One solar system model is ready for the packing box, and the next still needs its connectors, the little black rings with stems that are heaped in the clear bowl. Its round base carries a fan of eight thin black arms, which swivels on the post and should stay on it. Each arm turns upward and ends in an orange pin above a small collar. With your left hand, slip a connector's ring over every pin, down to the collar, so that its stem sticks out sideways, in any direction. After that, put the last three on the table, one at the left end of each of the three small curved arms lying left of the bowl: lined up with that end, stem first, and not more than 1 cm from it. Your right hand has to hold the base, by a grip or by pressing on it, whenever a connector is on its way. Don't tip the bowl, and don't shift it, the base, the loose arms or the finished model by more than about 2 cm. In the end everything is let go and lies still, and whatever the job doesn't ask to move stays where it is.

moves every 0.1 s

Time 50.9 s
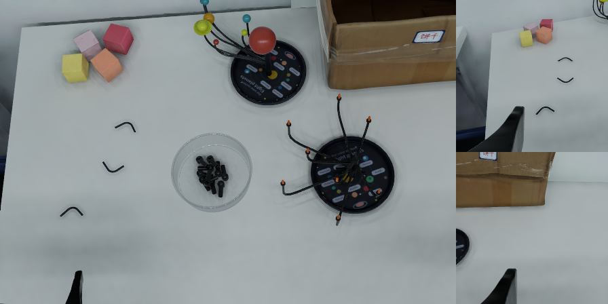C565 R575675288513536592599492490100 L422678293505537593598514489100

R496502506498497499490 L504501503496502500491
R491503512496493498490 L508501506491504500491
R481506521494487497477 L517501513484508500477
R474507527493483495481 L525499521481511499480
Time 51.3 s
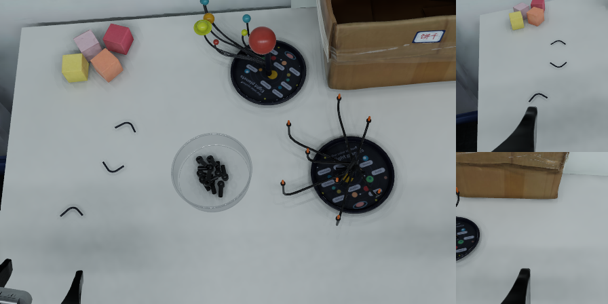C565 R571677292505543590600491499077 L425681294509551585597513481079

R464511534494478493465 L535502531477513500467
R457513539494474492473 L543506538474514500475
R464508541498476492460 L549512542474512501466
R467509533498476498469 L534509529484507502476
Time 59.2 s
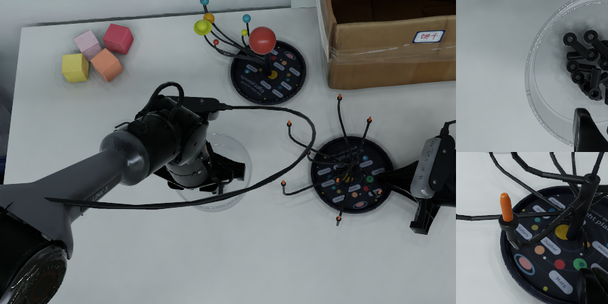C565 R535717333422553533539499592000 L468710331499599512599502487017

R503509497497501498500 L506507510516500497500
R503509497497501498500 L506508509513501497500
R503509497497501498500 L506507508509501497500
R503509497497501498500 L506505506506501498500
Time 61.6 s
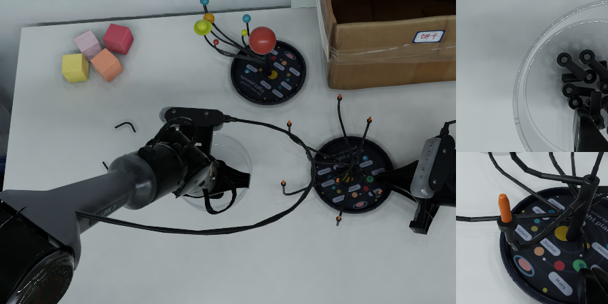C565 R535717333422552534539500592000 L469716333502597526599501486017

R502507497498500498500
R503507497498501498500
R503507496497501498500
R503507496497500498500
R503507496497500498500
R502507496498500498500 L500500501500500500484
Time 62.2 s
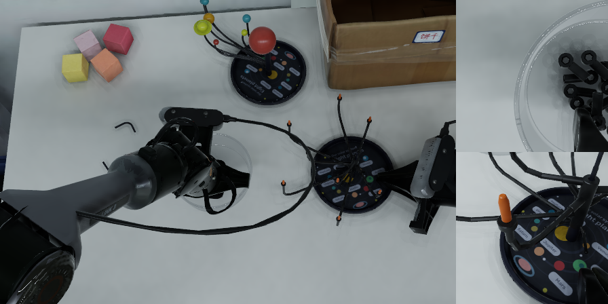C565 R535717333422552534539500592000 L469716333502597526599502486013

R502507497498500498500 L500500501500500500484
R503506497498500498500 L500499500500500500492
R503506496497500498500 L500499500500500500492
R502507496497500498500 L500500500500500500492
R502506497498500498500
R502506497498500498500
R503507497498500498500
R503507497498501498500
R502507497498500498500
R502507496498500498500
R502507496498500498500
R503507497498501498500
R502507497498501498500 L500492500
R502507496498500498500 L500485500
R503507496498500498500 L501472500501503499492
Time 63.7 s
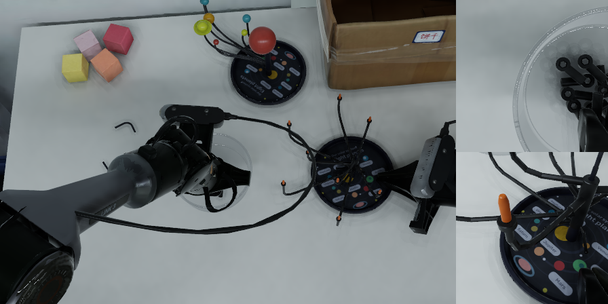C565 R535717333422552534539500592000 L470714334502596527599502485009

R503507497498500498500 L503460500502505499492
R502507496498500498500 L515450505502514500492
R502507496498500498500 L525446509502521501492
R502507497498500498500 L542452514500531502492
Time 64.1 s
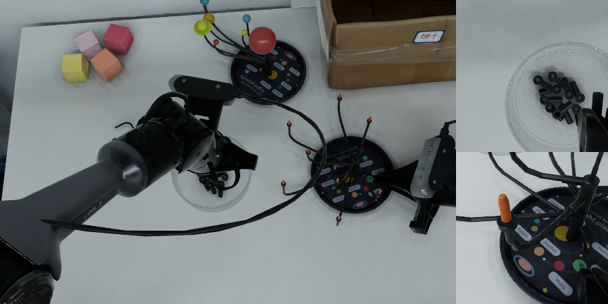C565 R535717333422552534539500592000 L476699338507596529595502469009

R502507497498500498500 L553459516498537502492
R502506497498500498500 L555474516497537502492
R503506497498501498500 L553488513496535502492
R503507497498501498500 L544499510496528502492
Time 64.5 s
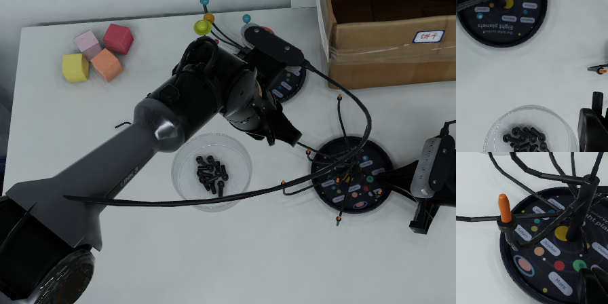C565 R535717333422552534539500592000 L494690345517596524575503434009

R502506497498500498500 L537503508497522501492
R502506496498500498500 L524506503497514500492
R502506496498500498500 L516507500497509500492
R503506497498501498500 L508505498497504500492
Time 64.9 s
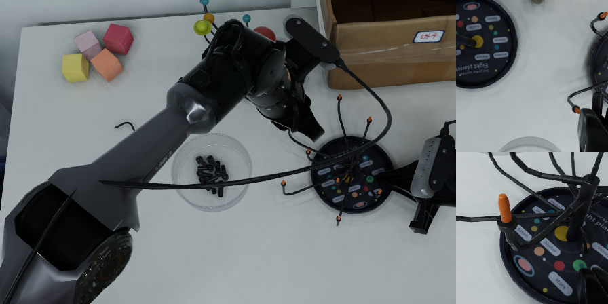C565 R535717333422552534539500592000 L503692348520596519564502423009

R503506497498501498500 L504502497498502500492
R502506496498500498500 L501500496
R502506496498500498500 L501499496
R502506496498500498500 L501499496
R503506497498500498500 L501499496
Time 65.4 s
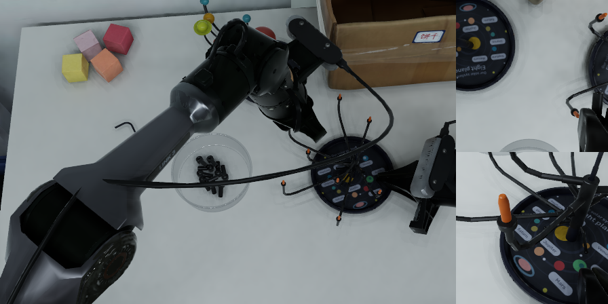C565 R535717333422552534539500592000 L503692348520596518563501423009

R503506497498500498500 L501500497
R502506497498501498500 L500499498
R502506497498500498500 L500499499
R502506497498500498500
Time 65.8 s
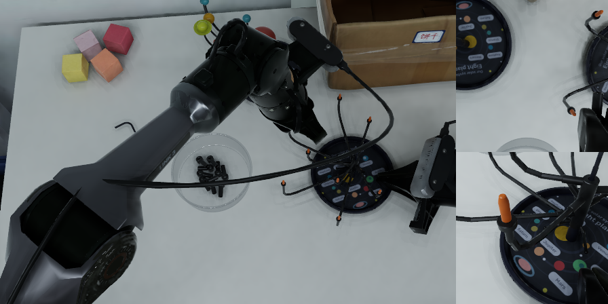C565 R535717333422552534539500592000 L503692347520596517563501422009

R503506496498500498500
R503506497498500498500
R502506497498500498500 L497501502
R502506497498500498500 L495502504
R502506497498500498500 L494504505
R502506497498500498500 L493505506
R502506497498500498500 L493507506
